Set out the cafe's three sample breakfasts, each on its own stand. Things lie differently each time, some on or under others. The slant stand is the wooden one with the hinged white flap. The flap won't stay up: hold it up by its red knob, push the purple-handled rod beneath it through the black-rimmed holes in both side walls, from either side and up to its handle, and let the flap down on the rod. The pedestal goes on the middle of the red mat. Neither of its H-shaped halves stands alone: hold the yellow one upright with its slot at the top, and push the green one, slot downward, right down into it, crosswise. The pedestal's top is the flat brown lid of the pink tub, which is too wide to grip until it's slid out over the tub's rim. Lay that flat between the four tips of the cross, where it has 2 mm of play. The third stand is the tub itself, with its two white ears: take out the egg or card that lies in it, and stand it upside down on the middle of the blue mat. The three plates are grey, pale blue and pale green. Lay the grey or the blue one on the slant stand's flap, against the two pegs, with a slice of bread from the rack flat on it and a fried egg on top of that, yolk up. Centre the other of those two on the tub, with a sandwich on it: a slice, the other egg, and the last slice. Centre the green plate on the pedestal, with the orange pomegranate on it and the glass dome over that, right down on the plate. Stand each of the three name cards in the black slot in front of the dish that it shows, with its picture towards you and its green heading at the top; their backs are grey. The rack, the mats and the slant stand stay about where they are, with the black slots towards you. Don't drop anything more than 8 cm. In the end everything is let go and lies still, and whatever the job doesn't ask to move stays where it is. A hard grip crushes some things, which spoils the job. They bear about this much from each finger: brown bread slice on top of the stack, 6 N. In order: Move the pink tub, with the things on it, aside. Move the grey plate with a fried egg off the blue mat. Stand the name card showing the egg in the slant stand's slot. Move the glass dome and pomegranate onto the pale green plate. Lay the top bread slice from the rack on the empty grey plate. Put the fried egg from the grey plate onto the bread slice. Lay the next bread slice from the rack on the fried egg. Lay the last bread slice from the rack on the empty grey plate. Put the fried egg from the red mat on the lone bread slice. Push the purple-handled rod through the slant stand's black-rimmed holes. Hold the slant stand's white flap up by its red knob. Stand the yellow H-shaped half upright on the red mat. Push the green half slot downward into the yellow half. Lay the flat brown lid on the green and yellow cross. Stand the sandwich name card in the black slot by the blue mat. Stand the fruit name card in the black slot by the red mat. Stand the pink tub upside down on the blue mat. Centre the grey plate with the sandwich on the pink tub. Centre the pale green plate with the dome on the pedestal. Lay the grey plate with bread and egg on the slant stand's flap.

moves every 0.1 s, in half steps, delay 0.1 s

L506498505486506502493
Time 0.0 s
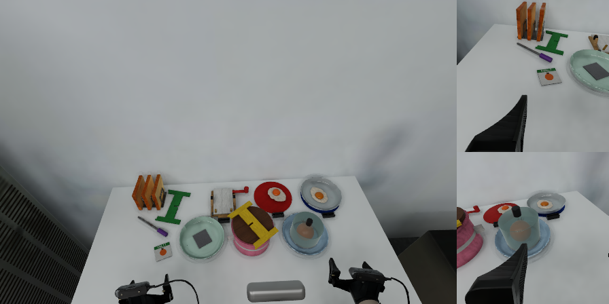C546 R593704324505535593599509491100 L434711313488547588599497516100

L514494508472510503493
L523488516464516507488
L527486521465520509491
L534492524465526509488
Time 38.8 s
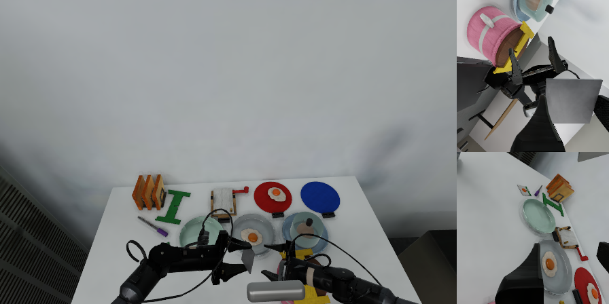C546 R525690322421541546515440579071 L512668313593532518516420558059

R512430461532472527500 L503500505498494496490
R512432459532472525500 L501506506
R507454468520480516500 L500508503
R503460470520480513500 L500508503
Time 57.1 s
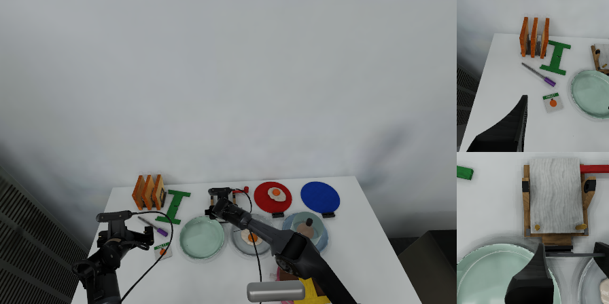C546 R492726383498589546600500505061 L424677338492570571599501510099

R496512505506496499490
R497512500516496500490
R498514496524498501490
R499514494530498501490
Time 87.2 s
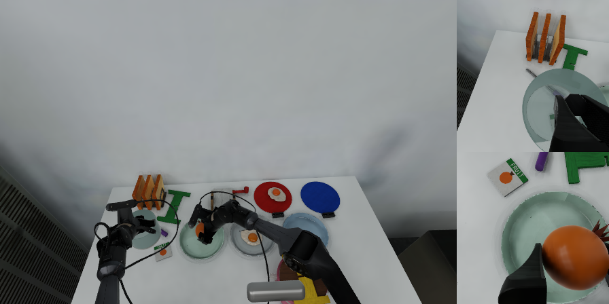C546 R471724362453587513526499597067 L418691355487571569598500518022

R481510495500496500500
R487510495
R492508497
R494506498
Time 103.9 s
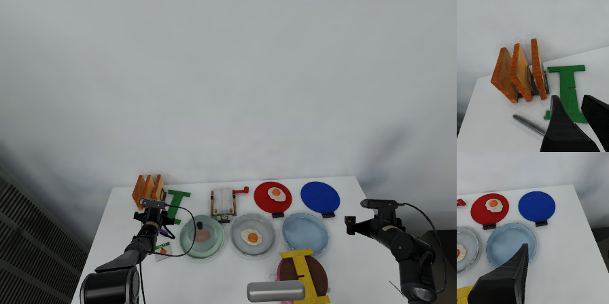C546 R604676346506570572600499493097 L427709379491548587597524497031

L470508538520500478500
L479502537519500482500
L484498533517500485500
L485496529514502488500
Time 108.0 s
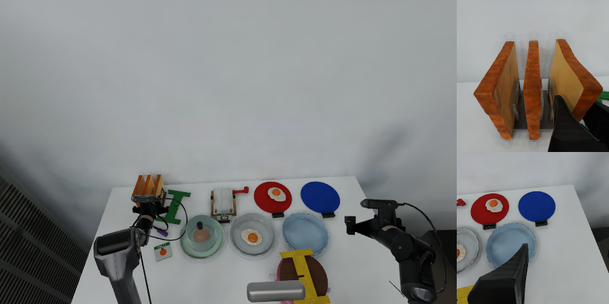C546 R604676346506570572600499493098 L418721399499532595600503500022

hold
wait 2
L500500500500500500495
L500500500500500500495
L500500500500500500495
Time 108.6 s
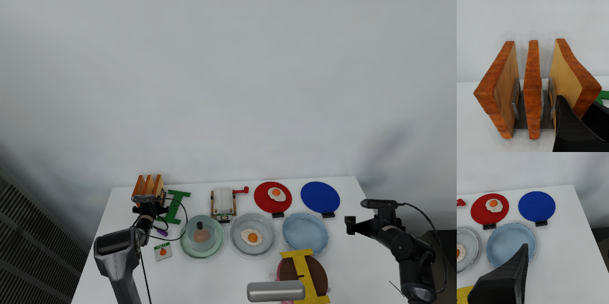C546 R604676346506570572600499493098 L418721399499533594600503500018

L500500500500500500495
L500500500500500500495
hold
hold
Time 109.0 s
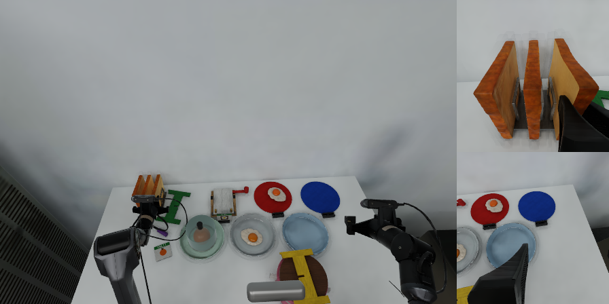C546 R604676346506570572600499493098 L418721399499533594600503500011

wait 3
L500488500
L498476499
L500450497
L501422498
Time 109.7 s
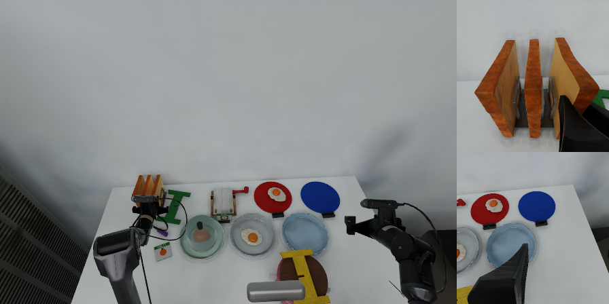C546 R604676346506570572600499493098 L417721399498534594600504501011

L503406500
L504402501
L504430501
L503460500
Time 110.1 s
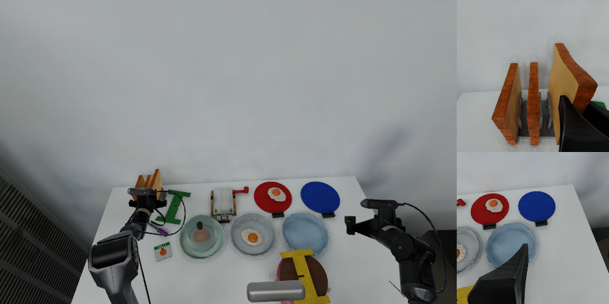C546 R604676346506570572600499493098 L418708399498534594600504500011

L500482500
L500488500
L502486501
L502486501
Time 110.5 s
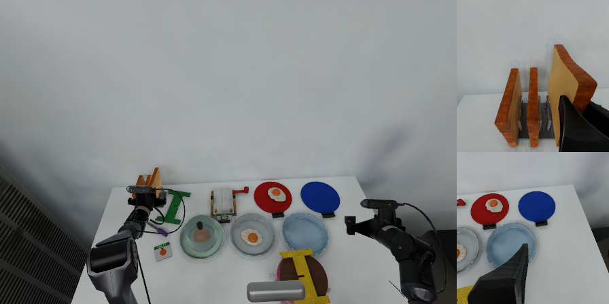C546 R604676346506570572600499493098 L418707399499534594600504500011

L500486500
L499488502
L499492502
hold
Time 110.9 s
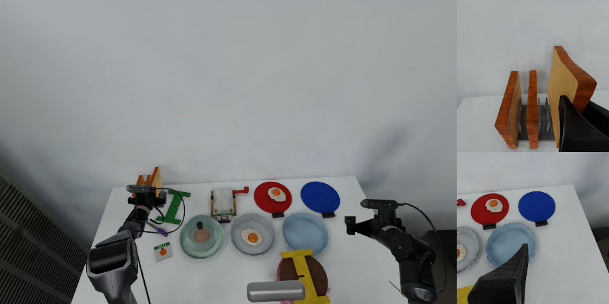C546 R604676346506570572600499493098 L418705399499533594600504500011

hold
hold
L535474491502500494500
L568448485505500491500
L589446481503502487500
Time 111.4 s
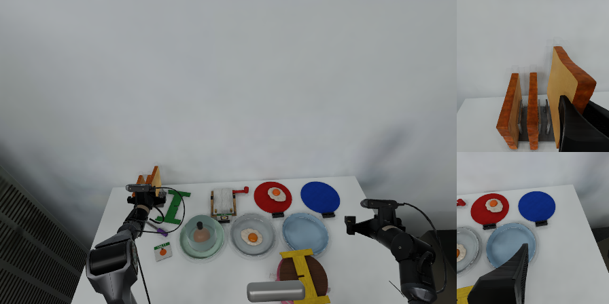C546 R604676346506570572600499493098 L419702399499532595600503500011

L593460479500502484500
L584478477495502484500
L582490476494502482500
L582492476492504481500
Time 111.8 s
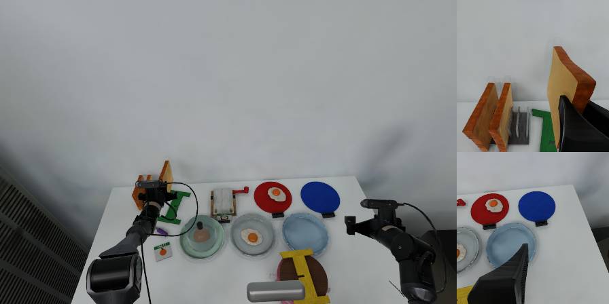C546 R604676346506570572600499493098 L434693396503530595600495499011

L582494476494504482500
L584496477492504481500
L587498476490506480500
L584500477489506481500
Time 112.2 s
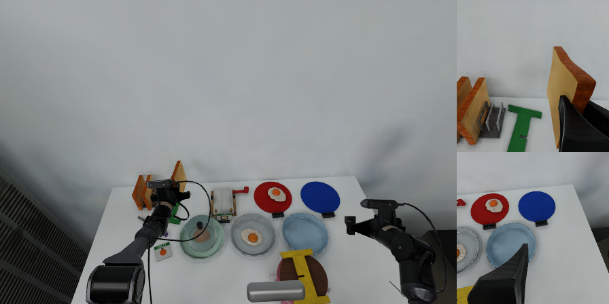C546 R604676346506570572600499493098 L448690393508532594599485497011

L585502475488508480500
L587502476486508479500
L586500478486508479500
L589498481486508479500
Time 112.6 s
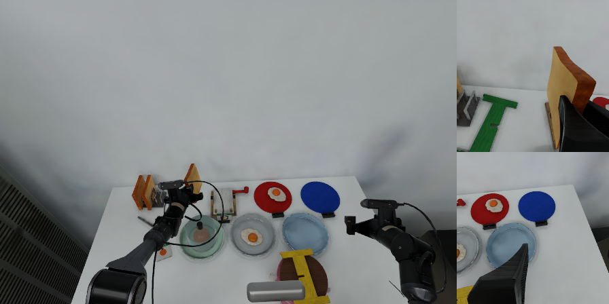C546 R604676346506570572600499493098 L462689389516537592596474494011

L590498479484508478500
L589500481486508479500
L590502479484510478500
L590502479483510479500
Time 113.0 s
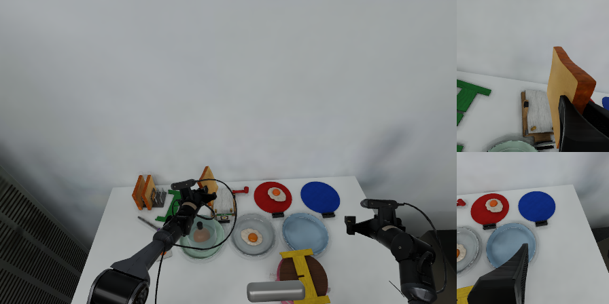C546 R604676346506570572600499493098 L476689386524541588592461493011

L589504481482510478500
L590510479479510478500
L592518480478512480500
L592524480478512480500
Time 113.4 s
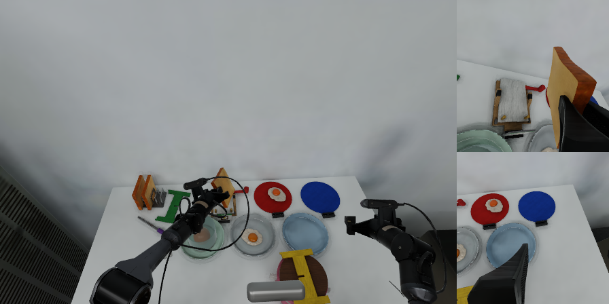C546 R604676346506570572600499493098 L490687383534544583586450491011

L593526479475510480500
L593526479473510479500
L588526478475510480500
L590530479474510482500
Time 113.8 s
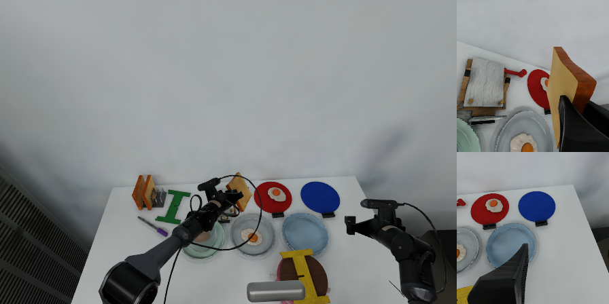C546 R604676346506570572600499493098 L504688380544549575579439493011

L591532477472510481500
L588532478474510482500
L588532478474512482500
L590534476474514482500
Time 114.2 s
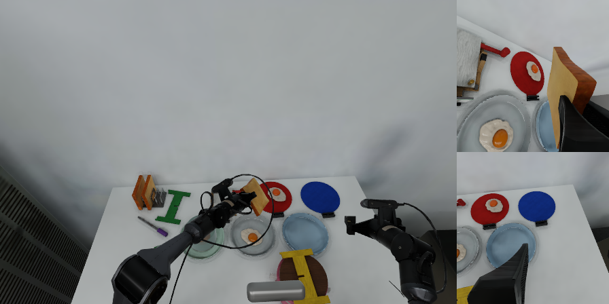C546 R604676346506570572600499493098 L518690377553552566571430498011

L587532476474514485500
L588536475474512485500
L589538473474512485500
L584540474474512485500
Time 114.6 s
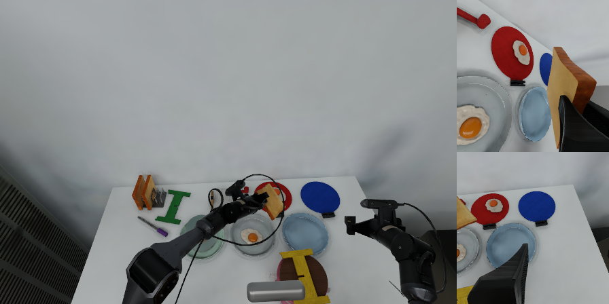C546 R604676346506570572600499493098 L531693374562554556564423504011

L585544475473512486500
L587546474473514486500
L584546474473514486500
L583552471471512485500
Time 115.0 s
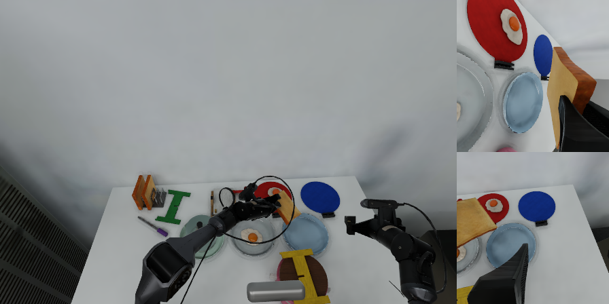C546 R604676346506570572600499493098 L544698371570555546557419512011

L582558473473512486500
L577558473476512489500
L556546477482510494500
L544542479485508496500
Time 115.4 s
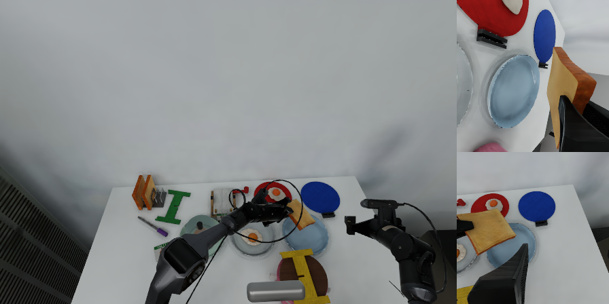C546 R604676346506570572600499493098 L556705369576555535551416521011

L538540481487508495500
L535540484487506495500
L531542483487506497500
L528536484490508500500
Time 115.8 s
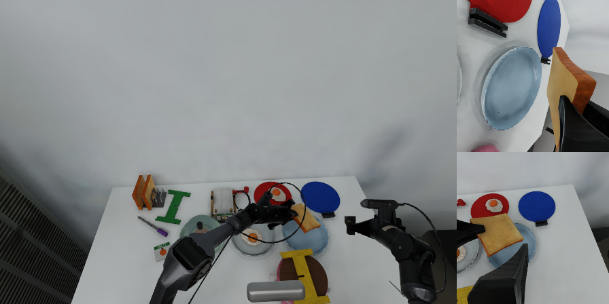C546 R604676346506570572600499493098 L560710368578555531549416525011

L524532483491506498500
L522528482493506499500
L521530483493506499500
L522528484493506499500
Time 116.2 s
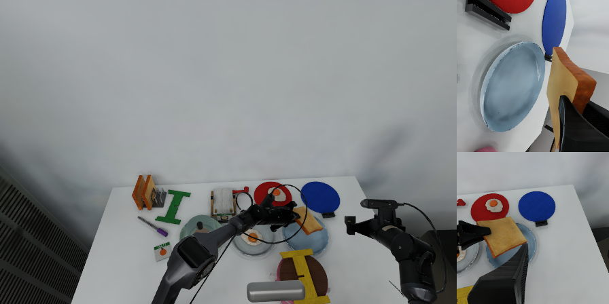C546 R604676346506570572600499493098 L563713368579555528548417527011

L521528483493506499500
L515522484493506499500
L512518484496504499500
L511516486
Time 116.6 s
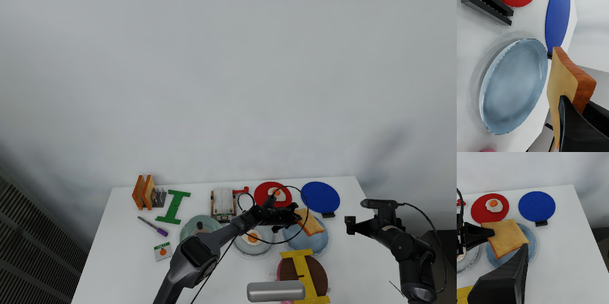C546 R604676346506570572600499493098 L564715367579555527548417528011

L510514487
L507516488
L507518488
L506516489
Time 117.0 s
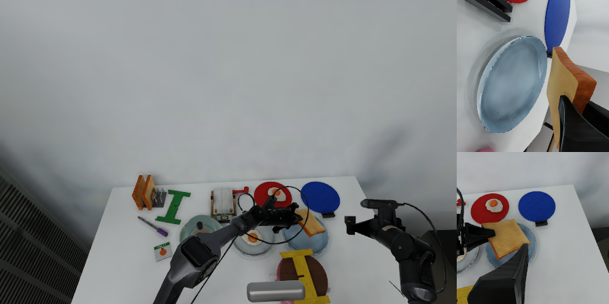C546 R604676346506570572600499493098 L565715367580554526547417529011

L503512492
L501506496
L498504499
hold
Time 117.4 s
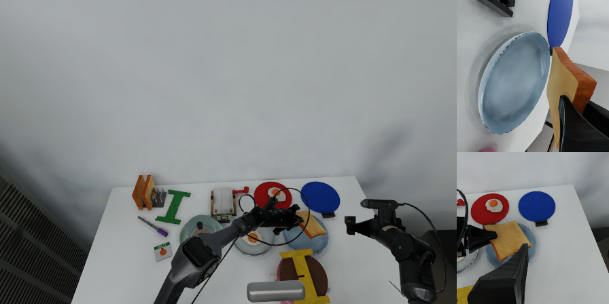C546 R604676346506570572600499493098 L566716366580555525548417528011

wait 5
L498514506494506498500
L494528511489512494500
L496536512488514493500
L494532518491512493500
L498520516495508493500
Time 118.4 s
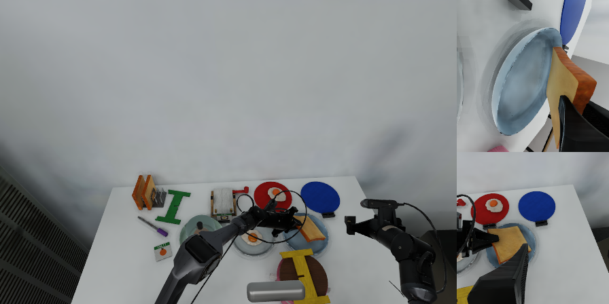C546 R604676346506570572600499493098 L565722365582555516549418531011

L501510511499504494500
L502500507501502496508
L502496507501500498508
L502494507501500498505
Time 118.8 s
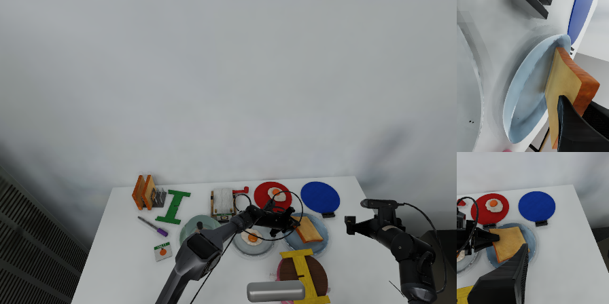C546 R604676346506570572600499493098 L565726366583554513548418532015

L502492507
L501492506
L501492506
L502500501499510507520
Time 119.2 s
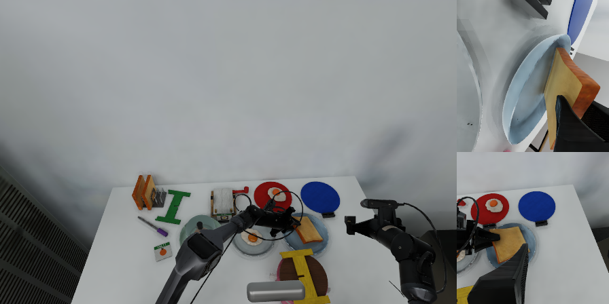C546 R604676346506570572600499493098 L565726367583554513548418531018

L502510494498520516520
L502518484496524528526
L502524478499524534517
L500524480500518538518
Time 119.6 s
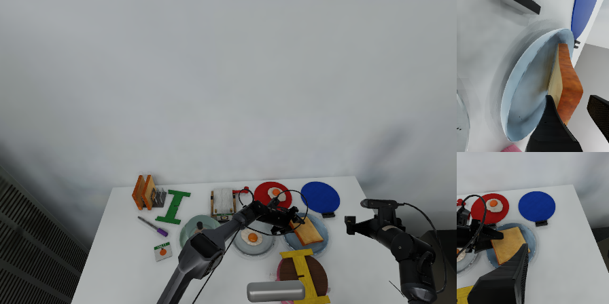C546 R604676346506570572600499493098 L566726366580560504557422526049

L500524480506516541511
L503524477508512542508
L504524478511506541500
L502524481514500541500
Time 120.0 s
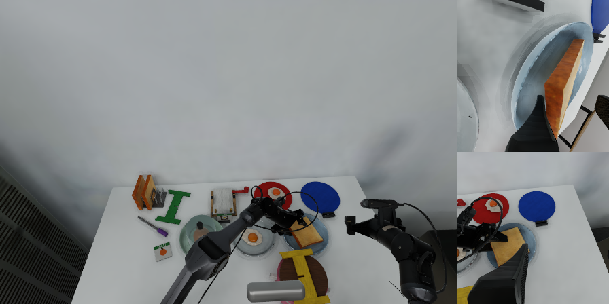C546 R604676346506570572600499493098 L566729363565576499575436518064

L500520484516494541500
L490510484514494531500
L481500482510494520500
L473492486505496509500
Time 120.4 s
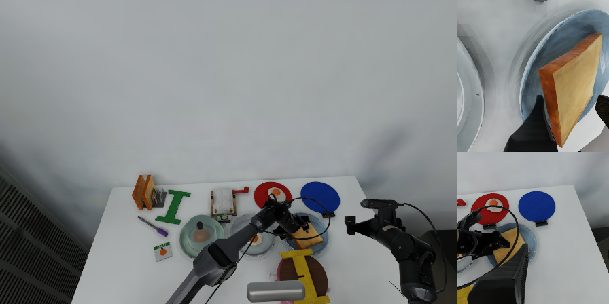C546 R604676346506570572600499493098 L565733360548588505587452515065

L473478492504496501500
L494474501505498497500
L512480504505498497500
L521484509505500497500
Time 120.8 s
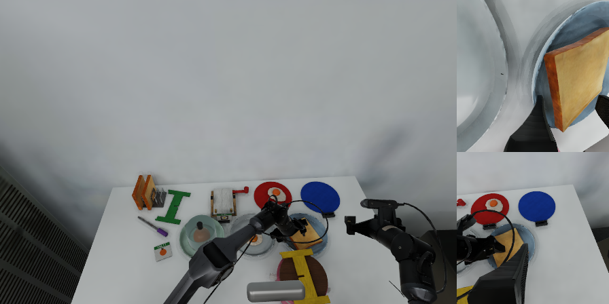C546 R604676346506570572600499493098 L562731357545589505588455515065

L526490505
L526498503
L526502500
L518502496
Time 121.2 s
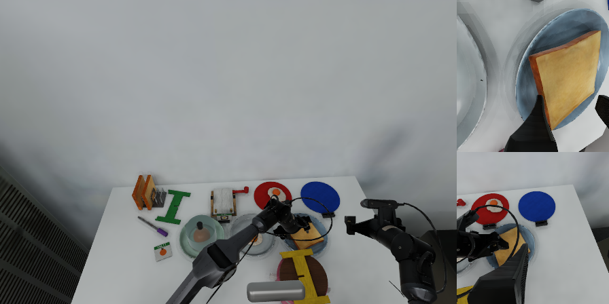C546 R604676346506570572600499493098 L565729359546588507587453514065

L508502496
L488494493
L473486492
L474480495
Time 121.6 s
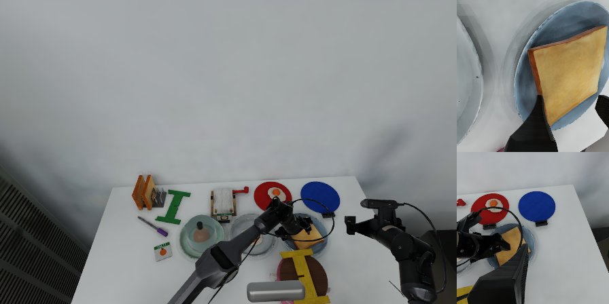C546 R604676346506570572600499493098 L565731357544590505588456515065

L469458504507498495500
L459444506506498492500
L468452508505498494500
L486466512505498494500
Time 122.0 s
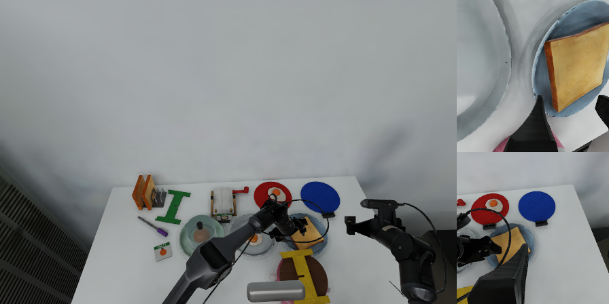C546 R604676346506570572600499493098 L559727356543590505589456515065

L498482509505498494500
L503490502504500495500
L506488502504500495500
L506486505504500495500
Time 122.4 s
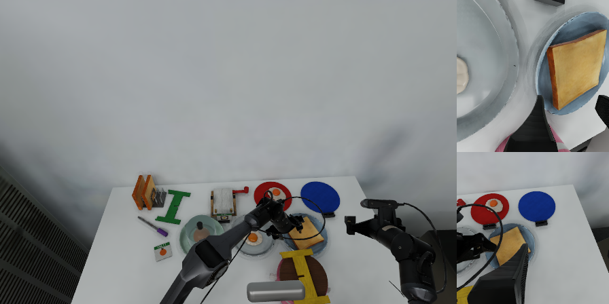C546 R604676346506570572600499493098 L557725357544590506588456516065

L505488504
L503492502
L502496501
hold
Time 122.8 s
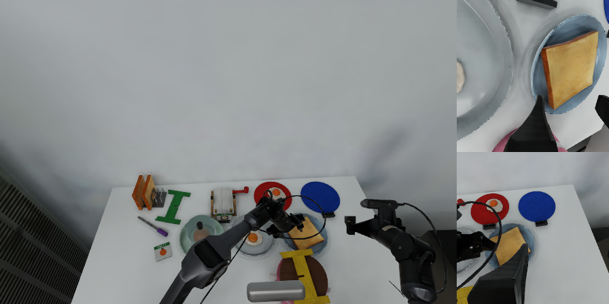C546 R604676346506570572600499493098 L557723358546589507587454515065

hold
hold
R471508505494492498500 L494482498502500501495
R442516513488484496500 L488464496502500501495
R425520515484480495500 L482450494
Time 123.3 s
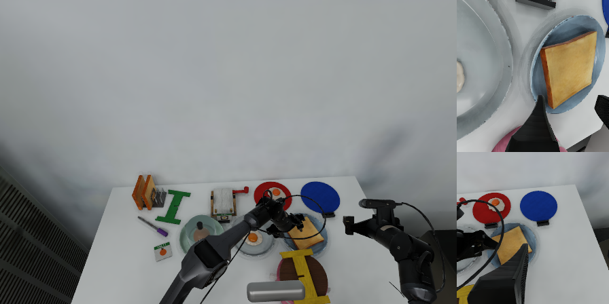C546 R601677347504571571600499496098 L557722358546588508587453515062

R426526516483480492495 L457450490506498505495
R429530516483480492495 L433458488511498509495
R428536515483480492500 L417464489515498510500
R451524510489488494500 L443476498512498507500
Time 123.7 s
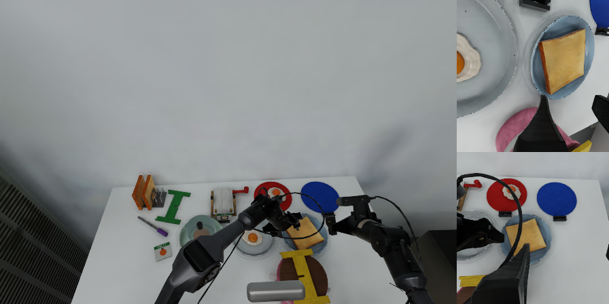C546 R588681350497577564599496509094 L551714354545589510588454513057

R451526510489488494500 L441478504516498505500
R445528513489484494500 L432480505518500506500
R432536515487480495500 L418478504522500507500
R451526510489486494500 L440482509519500505500
